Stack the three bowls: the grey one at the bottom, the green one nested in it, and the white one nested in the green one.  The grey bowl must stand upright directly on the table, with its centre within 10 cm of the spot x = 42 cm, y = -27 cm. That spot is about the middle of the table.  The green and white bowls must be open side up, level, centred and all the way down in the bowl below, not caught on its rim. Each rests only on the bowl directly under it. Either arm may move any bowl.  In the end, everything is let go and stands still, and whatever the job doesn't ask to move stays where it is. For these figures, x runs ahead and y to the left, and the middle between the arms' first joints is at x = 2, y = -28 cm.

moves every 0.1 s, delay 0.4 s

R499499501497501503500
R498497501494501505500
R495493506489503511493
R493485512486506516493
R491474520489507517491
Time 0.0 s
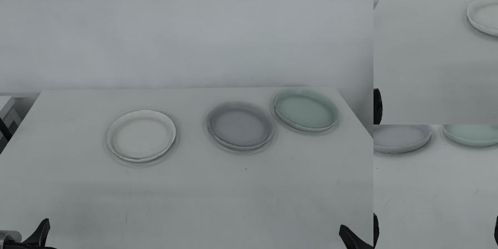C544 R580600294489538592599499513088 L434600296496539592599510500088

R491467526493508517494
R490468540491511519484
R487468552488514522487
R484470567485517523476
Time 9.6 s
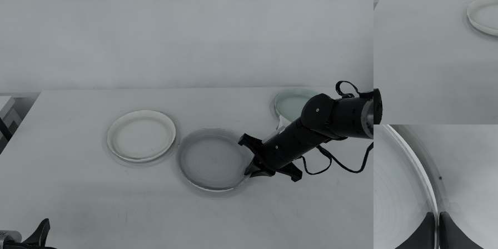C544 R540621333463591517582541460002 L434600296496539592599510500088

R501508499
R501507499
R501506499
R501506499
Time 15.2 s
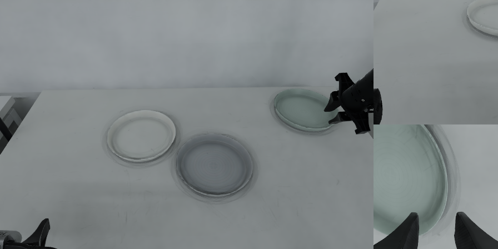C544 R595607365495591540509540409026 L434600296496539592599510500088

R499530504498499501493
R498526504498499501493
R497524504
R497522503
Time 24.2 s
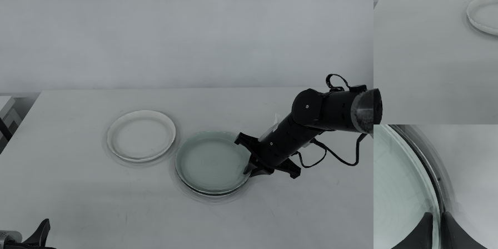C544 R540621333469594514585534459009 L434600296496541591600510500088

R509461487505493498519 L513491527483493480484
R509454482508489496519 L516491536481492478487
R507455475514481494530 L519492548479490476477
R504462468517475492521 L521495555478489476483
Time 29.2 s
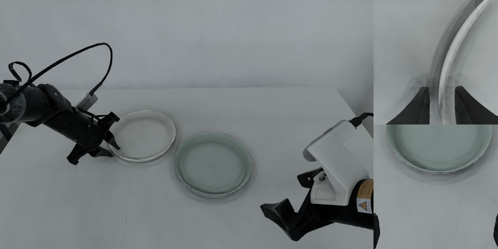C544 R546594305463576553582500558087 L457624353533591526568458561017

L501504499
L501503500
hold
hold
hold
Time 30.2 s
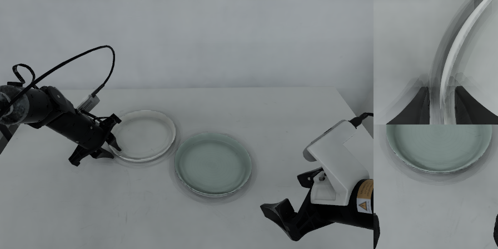C544 R546594305463576553582500558087 L458625353532591526568458560017

hold
hold
L500495500
L500492500
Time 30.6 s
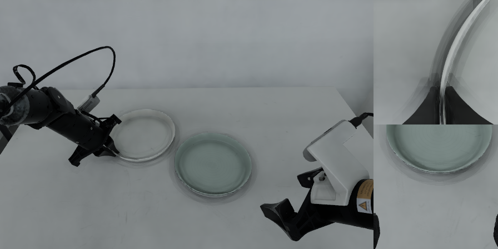C544 R546594305463576553582500558087 L458625353532591526569459559003

L501484500
L502476500
L510466498501503500498
L517459496502506500498
L533465489502510500498
L545473484501513500498
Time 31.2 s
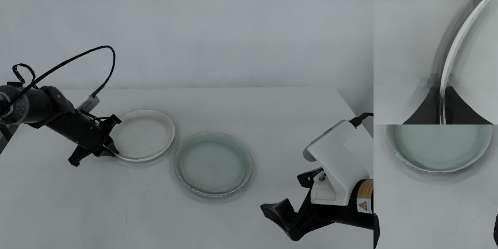C544 R546594305463576553582500558087 L458625353532591525569459560003

L554483481501515500498
L556488480501516500498
L556491481502516500498
L555492481502516499498
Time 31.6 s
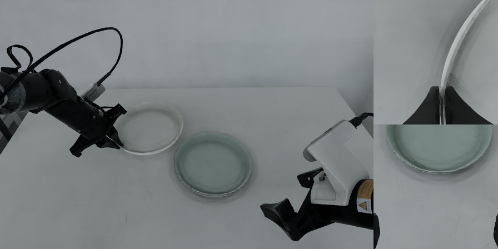C544 R546594305463576553582500558087 L463616351533591524572459556003

L549495484502513499498
L542498487501511500498
L532500491501508500498
L524500495501506500498
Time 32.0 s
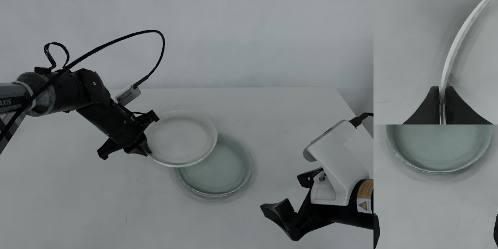C544 R546594305463576553582500558087 L483613343537591516582459540003

L515499498501504499498
L510498501
L506497503
L504495504
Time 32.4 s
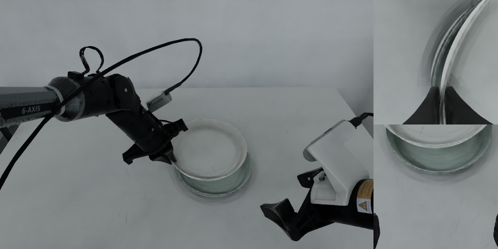C544 R546594305463576553582500558087 L497614337539591511587459529003

L504494504
L503494504
L503494504
L503494504
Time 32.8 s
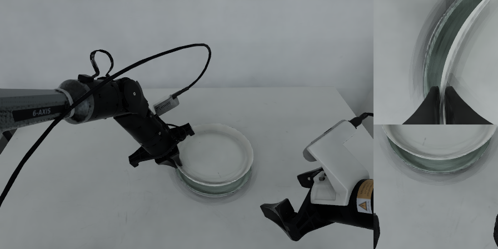C544 R546594305463576553582500558087 L499615336539592509588460527003

L503494504
L502495503
L501496503
L501497502
L501498501
L500498501
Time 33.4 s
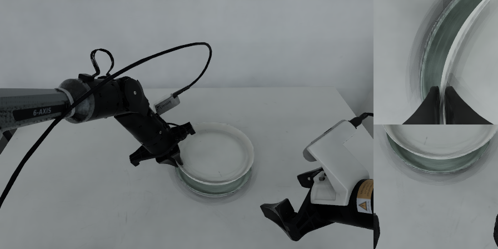C544 R546594305463576553582500558087 L500615337539591510588459526003

hold
hold
hold
hold
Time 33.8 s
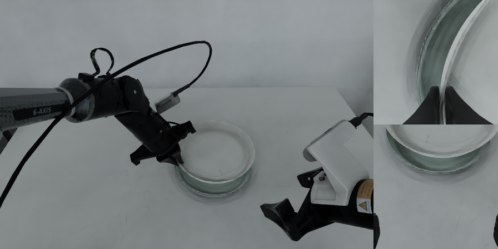C544 R546594305463576553582500558087 L500614337540591510587459526003

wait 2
L499504497499500502498
L499508495499500503498
L498510494499500504498
L497510494499501504498
L496512495499500505498
L496514496498500505498
L497515497498500505498
L496516497498500505498
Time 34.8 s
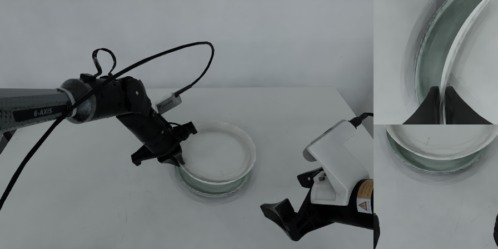C544 R546594305463576553582500558087 L501614337539591511588459526003

L497514498498500504498
L497511499499500503498
L497509499
L497507499
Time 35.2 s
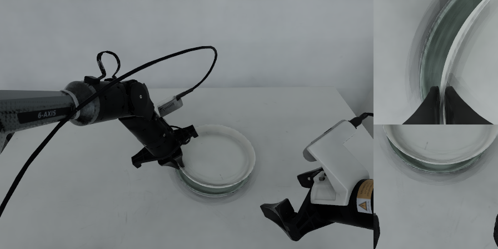C544 R546594305463576553582500558087 L500616336537592510589462526003

L497508499
L497508498
L497507498
L498505498
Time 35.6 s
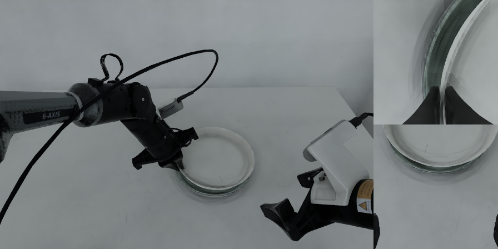C544 R546594305463576553582500558087 L500617336535593510589463527003

L499503499
hold
hold
hold
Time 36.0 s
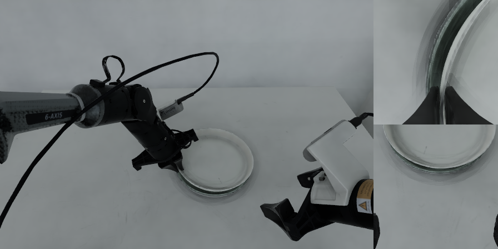C544 R546594305463576553582500558087 L500619335534594509590465527003

L500500500500500500514
L500500500500501500510
L499501499499500500505
L498502499
L498502499
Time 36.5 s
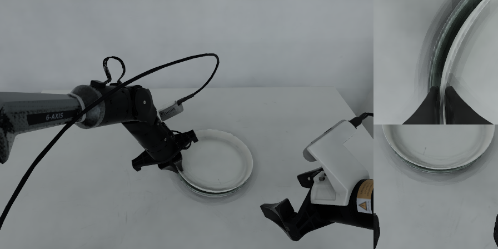C544 R546594305463576553582500558087 L500619335534594509590465527003

L499501498
L498498498
L497494497
L494485496500501500500
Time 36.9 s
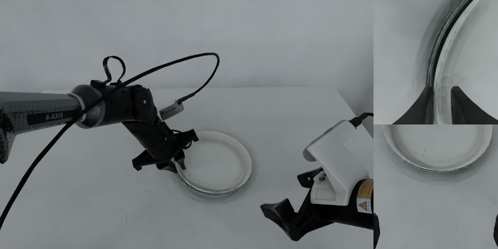C544 R546594305463576553582500558087 L500619336534594510590465526012

L492476495501502500500
L488463491506506502517
L484455487510509504517
L480457480516516506529
L478463474520520508521
L478473471522524510528
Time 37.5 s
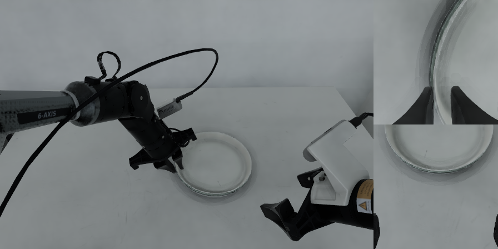C544 R546594305463576553582500558087 L499617334534594508590465526012

L480478473525525510519
L480484476526525510526
L480488478527525509517
L480493479527525509514
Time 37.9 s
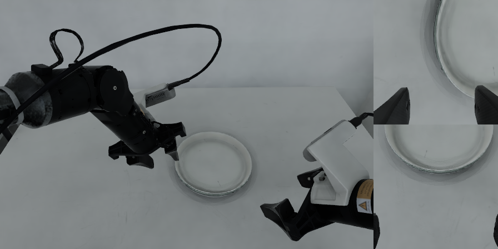C544 R546594305463576553582500558087 L492601327531593519595468505051

L481495479527525509507
L484497483525522508500
L487499487522519507500
L491500493518515506500
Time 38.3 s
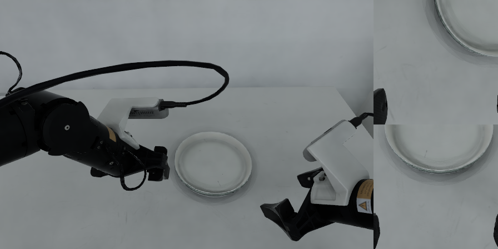C544 R546594305463576553582500558087 L485596317529590532595478476080

L495500497515512505500
L499499502511509503500
L501498505509506502500
L504498507506504501500
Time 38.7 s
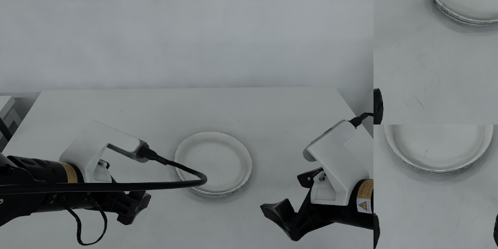C544 R546594305463576553582500558087 L477595307532583546585497448087

L505498508504502499500
L505498509504502499500
L505498509504501500500
L505499509504500499500
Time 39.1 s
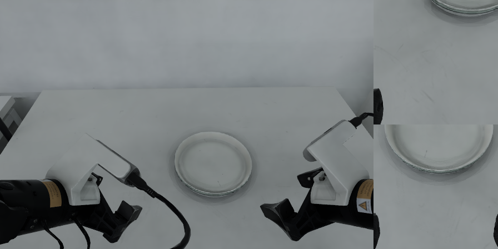C544 R546594305463576553582500558087 L475596305533580550580505440087

L503500508
L503501505
L502501502
hold
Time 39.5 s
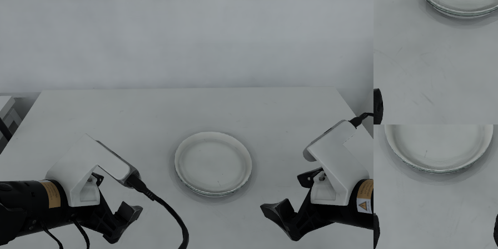C544 R546594305463576553582500558087 L475595305534579551579505439087

hold
hold
hold
hold
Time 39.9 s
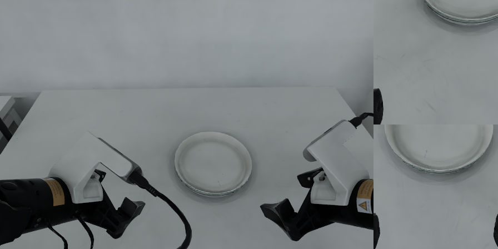C544 R546594305463576553582500558087 L476595307534578553580506440087

hold
hold
hold
hold
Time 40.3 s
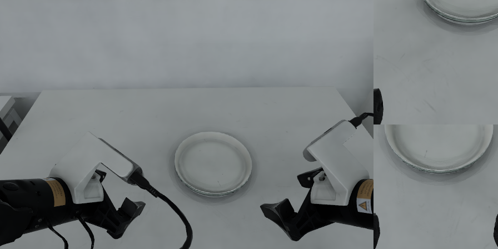C544 R546594305463576553582500558087 L476595307534578553579506440087

hold
hold
hold
hold
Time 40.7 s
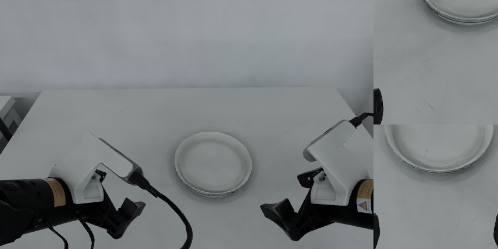C544 R546594305463576553582500558087 L476595307534578553579506440087

hold
hold
hold
hold
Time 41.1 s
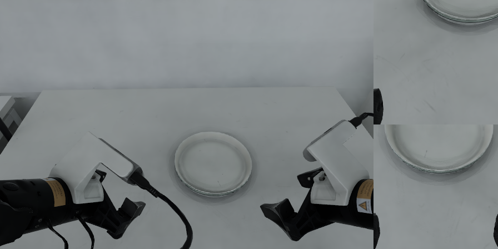C544 R546594305463576553582500558087 L476595307534578553579506440087

done
